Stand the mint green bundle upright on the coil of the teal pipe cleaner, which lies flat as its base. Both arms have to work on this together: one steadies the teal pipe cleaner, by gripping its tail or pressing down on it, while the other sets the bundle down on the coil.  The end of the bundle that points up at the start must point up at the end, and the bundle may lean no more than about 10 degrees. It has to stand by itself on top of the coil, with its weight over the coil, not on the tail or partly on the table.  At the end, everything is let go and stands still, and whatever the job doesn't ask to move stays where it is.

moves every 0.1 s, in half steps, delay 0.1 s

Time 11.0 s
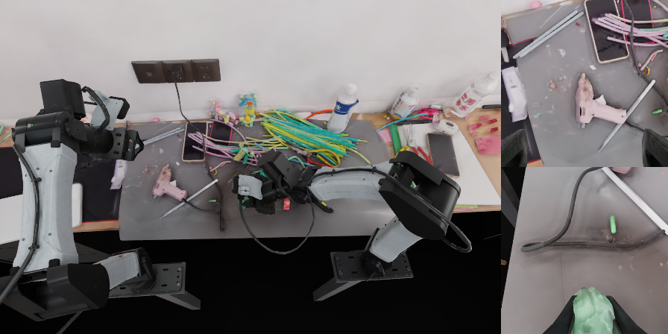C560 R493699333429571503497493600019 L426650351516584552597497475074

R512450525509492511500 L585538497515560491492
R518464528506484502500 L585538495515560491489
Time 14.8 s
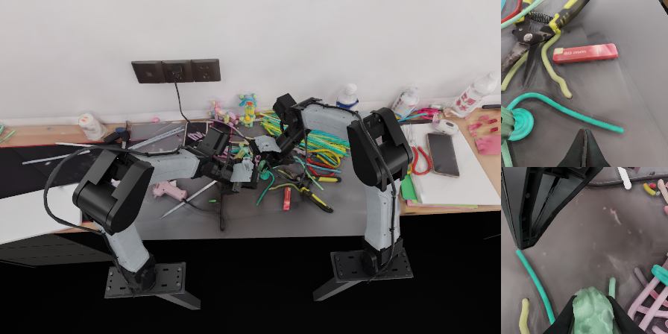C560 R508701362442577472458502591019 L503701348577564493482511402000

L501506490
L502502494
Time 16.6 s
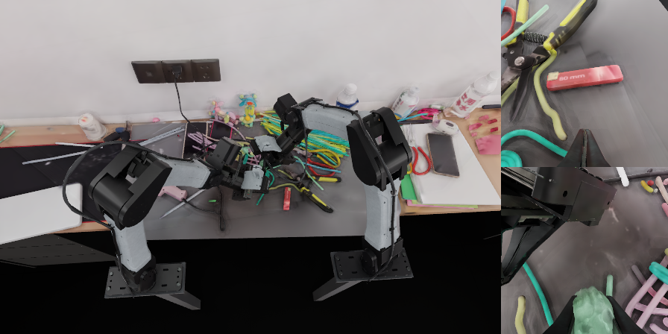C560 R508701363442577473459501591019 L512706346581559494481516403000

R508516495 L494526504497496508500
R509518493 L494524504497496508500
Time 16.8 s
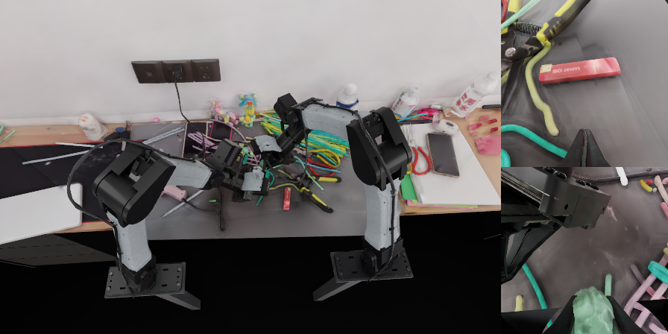C560 R508702363442577473459501591019 L512709345580560493481514403000

R509516493 L494522504497496508500
R511518491 L494524504497496508500
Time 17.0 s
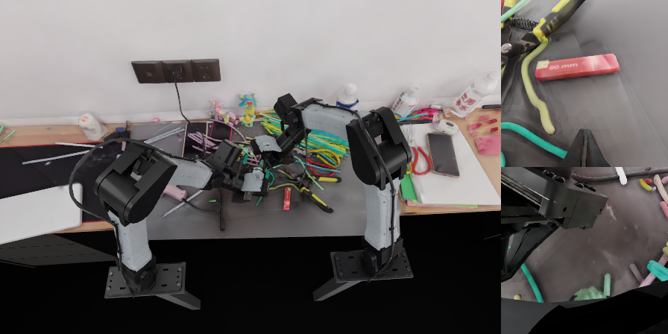C560 R508702363442577473459500591019 L512710345579561492481513403000

R513520491 L494522504497496508500
R513520489 L494520504500496506500
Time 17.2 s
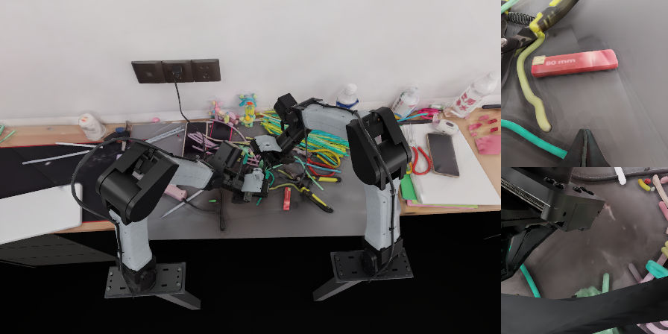C560 R508702364442577474459500591019 L512711345579561492481511403000

R513520487 L494520504500498506500
R513522487 L494522504497498508500
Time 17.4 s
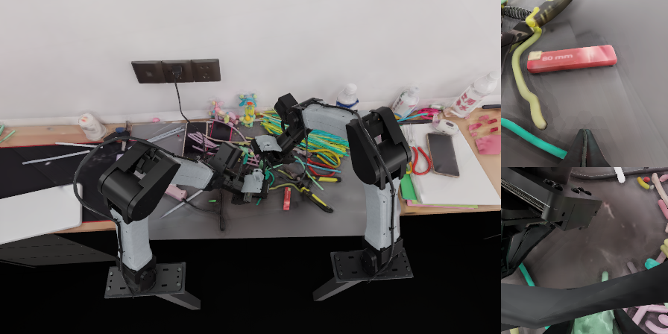C560 R509702364441577474459500591019 L511712345578562491481510402000

R513522487 L496520504499498508500
R511520487 L496514506502498506500
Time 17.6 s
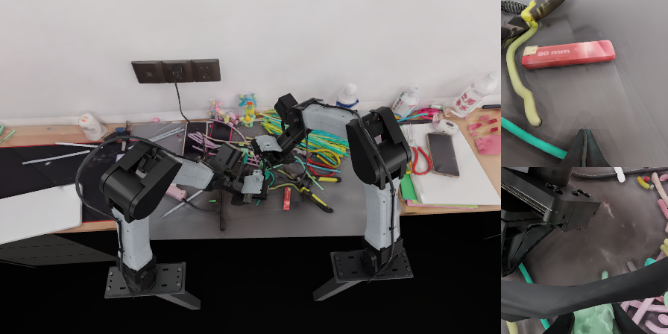C560 R509702364441577474459499591019 L511714344578562490481509402000

R511520485 L497510508
R511518485 L497510508
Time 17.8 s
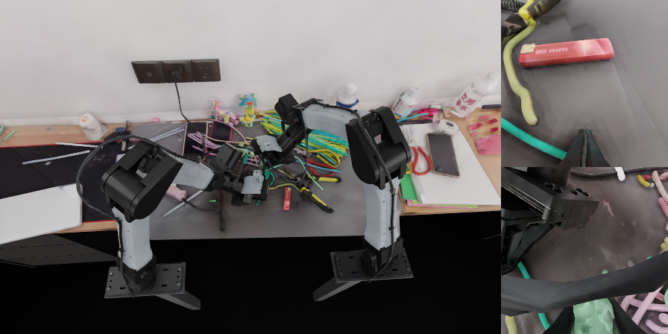C560 R509703364441577474459500591019 L511714344578562490481509402000

R511518485 L497508508
R511518485 L497508508
R509512489 L497508508
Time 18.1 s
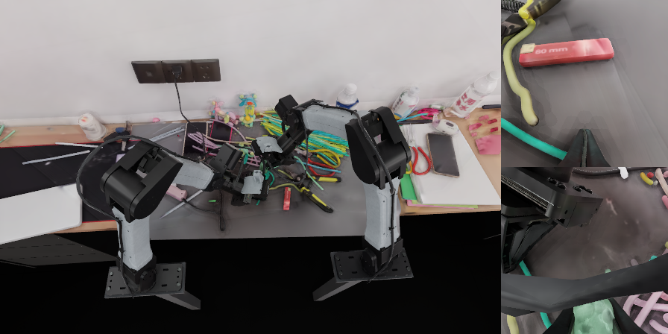C560 R509704363442577473459501591019 L511714344578562490481509402000

R504506494 L497508508
L497508508
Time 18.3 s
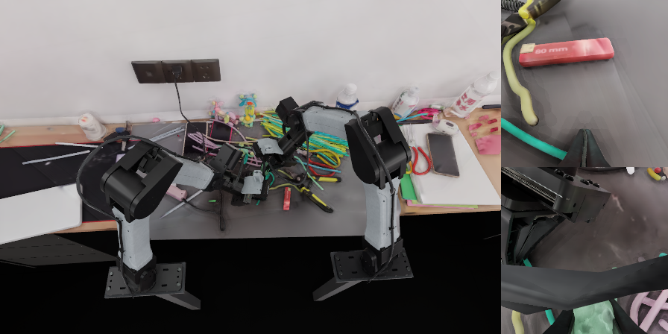C560 R510705362442577472458502591019 L511714344577562490481509402000

L497508508
L498506506
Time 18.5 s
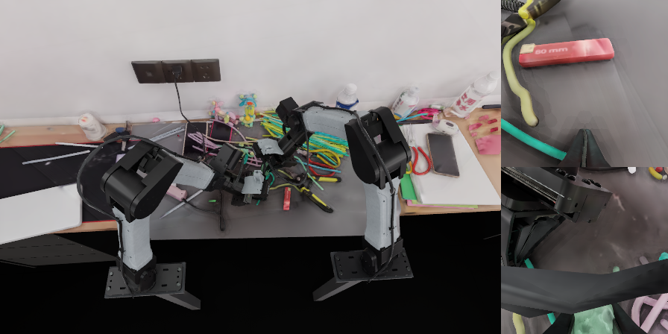C560 R510705362442577472458502591019 L511714344577563490481508402000

L498506506
L498506506
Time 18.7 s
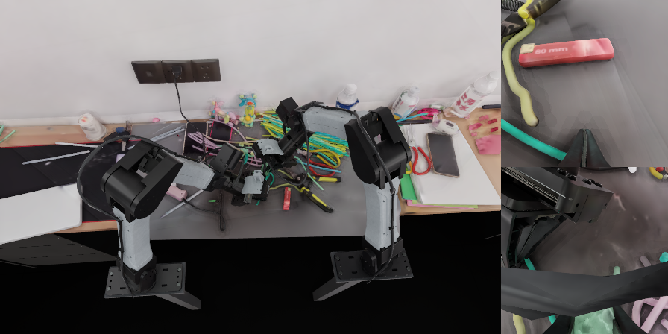C560 R510705362442577472458502591019 L511714344577563490481508402000

L498506506
L498504506
L498506506
L498506506
L498506506
L498504506
L498506506
L498506506500498498500
R500500502 L498506506498498494500
L496508504497498490500
R500502504 L494510500495498488500
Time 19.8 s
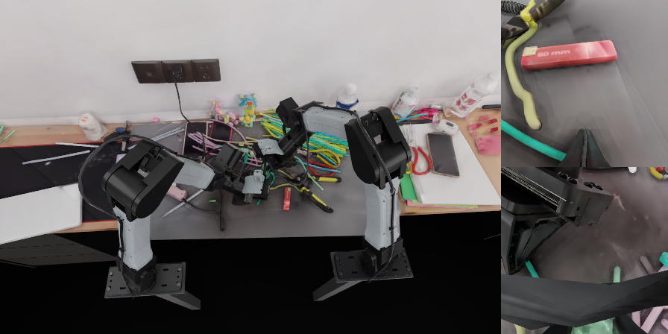C560 R510705362442577472458502591019 L512714345579561490480510402000

R500504504 L488510495493498491500
R498506504 L485510493490496497500
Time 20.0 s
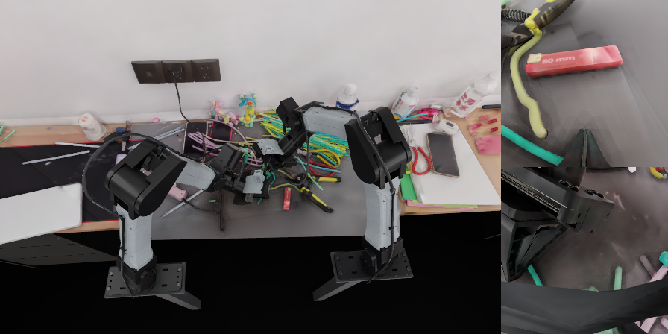C560 R510705362442577472458502591019 L513714345581558491480512403000

R498506504 L483510491490496499500
R498506502 L483510493490496499500
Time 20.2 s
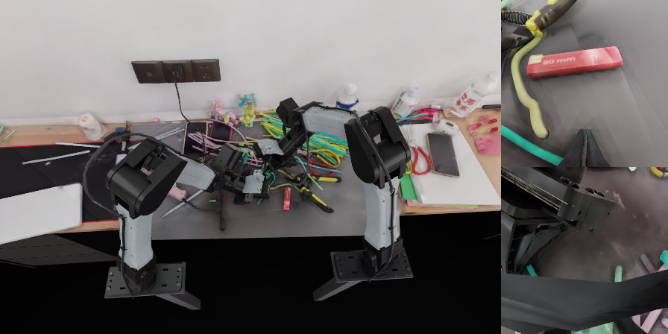C560 R510706362442577472459502591019 L513714345581558490480512403000

L483510491490496499500
L483510493490496501500
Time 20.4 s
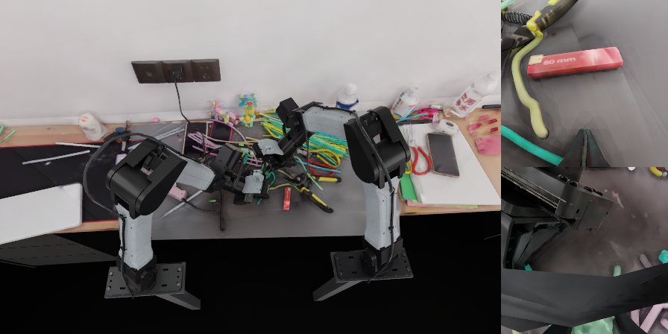C560 R510706363442577472459502591019 L513714345582557490480512403000

L487510491492498503500
L491508493494498504500
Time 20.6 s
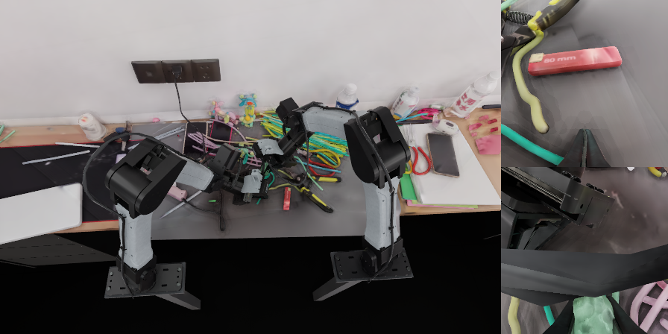C560 R510706363442577472459501591019 L513714345582556490481511402000

L492508495
L492508495
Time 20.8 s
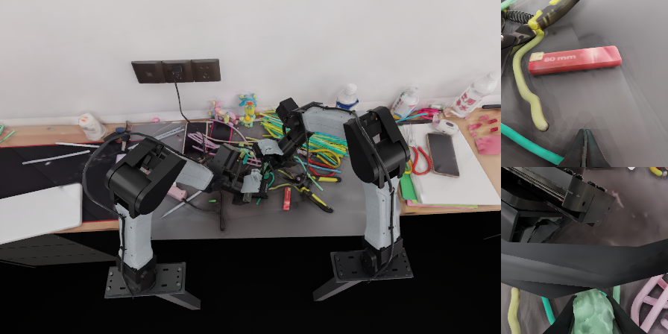C560 R510706363442577472459502591019 L512714345582556490481510402000

L494508496
L494508496
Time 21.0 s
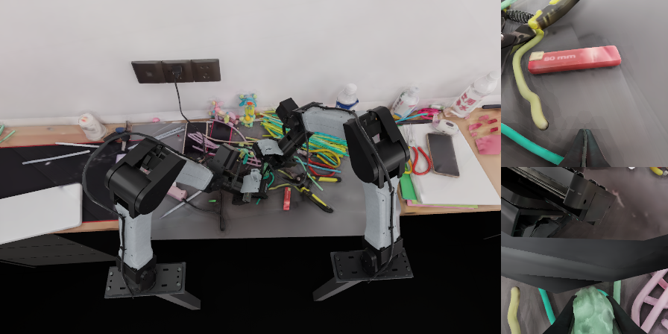C560 R510706363442577472459502591019 L512714345582556490481510402000

L494508496
L494506496
L496506496
L496506496
L496506496
L496506496
L496506496
L496506496
R500500500500500500514 L496506496
R500500500500500500514 L496506496
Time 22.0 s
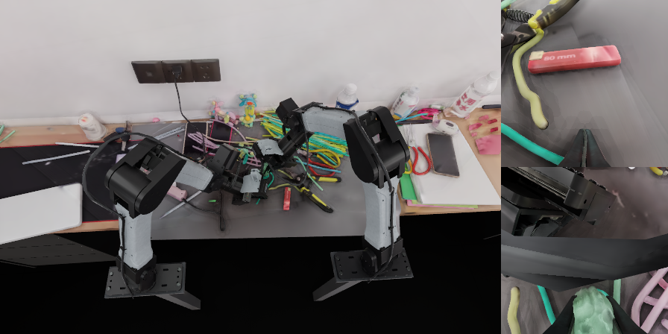C560 R510706363442577472459502591022 L512714345582556490481510402000

R500500500500500500508 L496506496
L496506496
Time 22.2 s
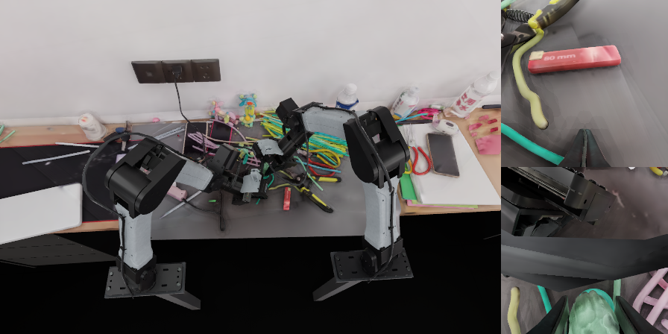C560 R510706363442577472459502591032 L512714345582556490481510402000

L496506496
L496506496
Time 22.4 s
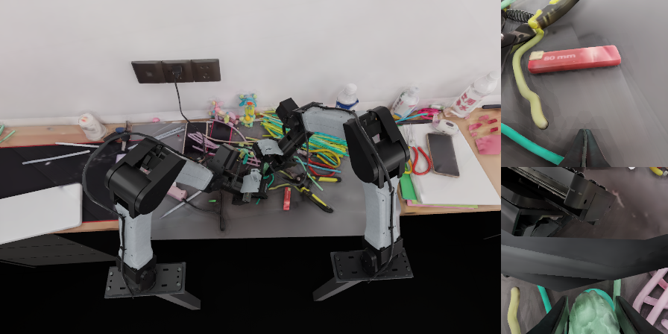C560 R510706363442577472459502591032 L512714345582556490481510402000

R500500500500500500519 L496506496
R500500500500500500519 L496506496
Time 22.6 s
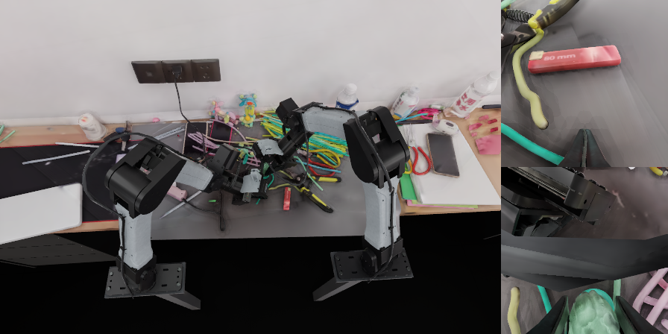C560 R510706363442577472459502591037 L512714345582556490481510402000

R500500500500500500509 L496506496
L496506496
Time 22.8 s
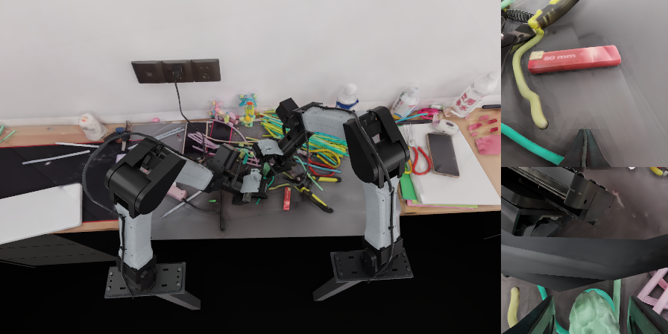C560 R510706363442577472459502591050 L512714345582556490481510402000

L496506496
L496506496
R508482505502500500508 L496506496
R517466509502500500508 L496506496
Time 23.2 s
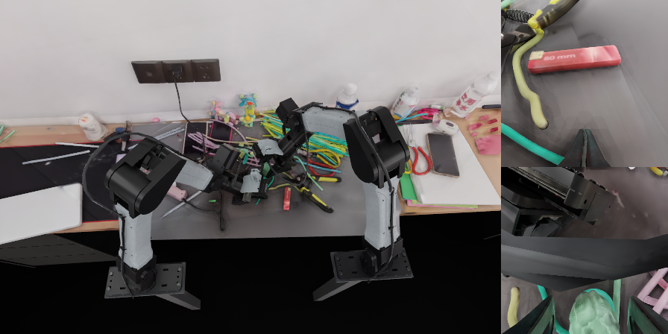C560 R510706363442577472458502591052 L512714345582556490481510402000

R523454514504500502511 L496506496
R522442526508500505508 L496506496
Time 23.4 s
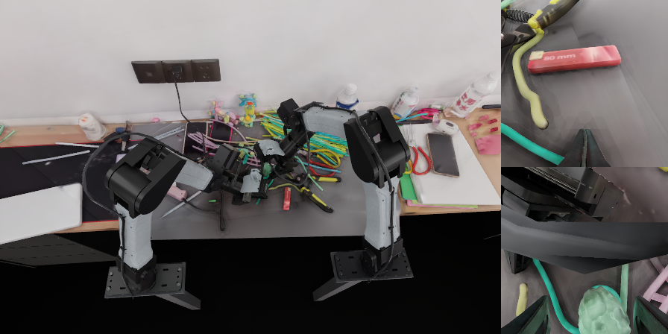C560 R512706361444577470458505591059 L512714345582556490481510402000

R519426534513500507507 L500500498500500502500
R517416536515500507500 L506494498500500500500
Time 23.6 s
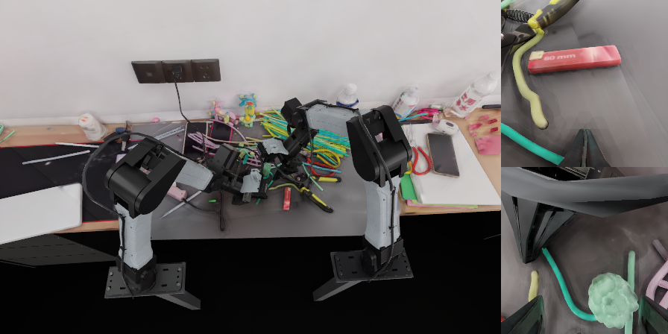C560 R515705362444577468459508591066 L512714345582556490481510402000

R527400538515498507500 L510468505506500496500
R537386543515498507500 L511444509513500491500
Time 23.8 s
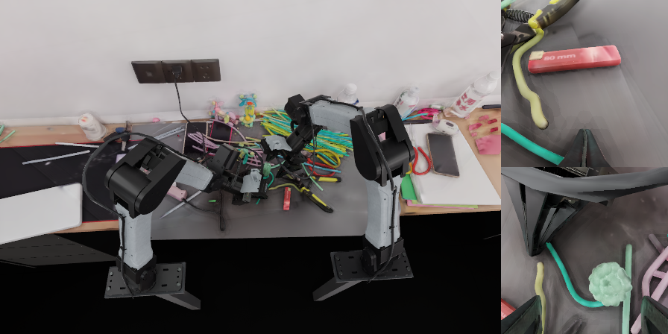C560 R517702363445577467459510591068 L512714345582556490482509402000

R536384547519498510500 L513418515521500486500
R532392545521498510500 L518392522528502480500
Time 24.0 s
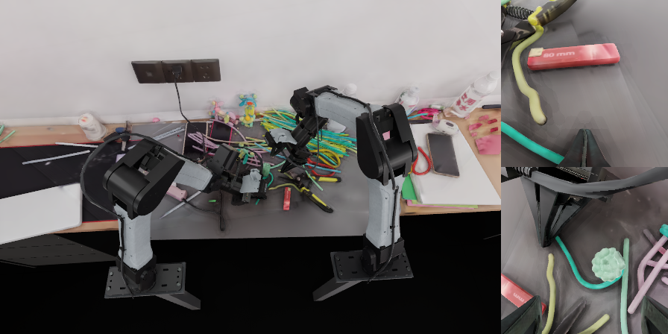C560 R521696365445576466460511591068 L511714345582557491483509402000

R516418531521498508500 L506382531526504478500
R504438522519498508500 L495378536524506476500
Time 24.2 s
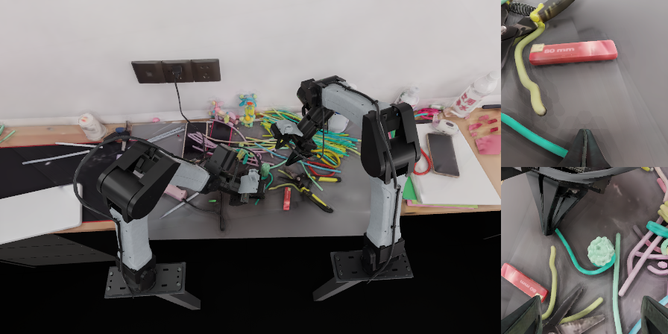C560 R524691367444576467460509591068 L509712345581558493485510402000

R499452512516498505500 L491388535524510478500
R499454512514498505500 L500392528524514476500
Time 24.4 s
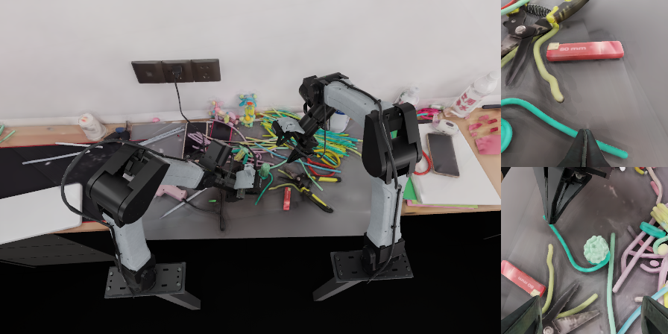C560 R524689368443576468459507591068 L505709347580559496488509401000

R499456512514500505500 L518396524528518474500
R499456512514500505500 L524392528531518470500
